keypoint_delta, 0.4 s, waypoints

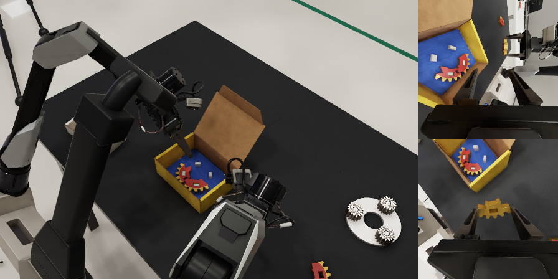R 56 852 500, -14 79 60, 99 12 7, 69. L -51 813 656, 59 52 -62, 10 -80 -59, 64. Camera 964, 0 76 65, 100 0 0

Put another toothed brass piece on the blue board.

R445475543515405570459408572 L487517530500395498510426427
